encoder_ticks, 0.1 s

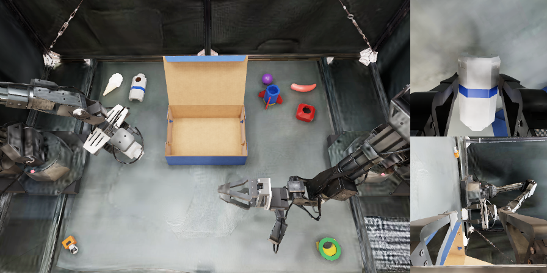R joints 31 11 54 34 -65 -103, -124 -43 156, -1 100 -9, 2 9 100, 60. L joints 18 -20 61 -6 37 56, 56 255 57, -2 -22 -98, 83 -55 11, 47. Camera -295 -15 828, 43 2 -90, 1 -100 -2
2406,2173,2659,2438,1311,881,60,2251,1817,2743,1974,2471,2687,47

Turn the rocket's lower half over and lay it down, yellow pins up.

2439,2227,2638,2459,1223,880,61,2208,1754,2778,1962,2387,2718,32
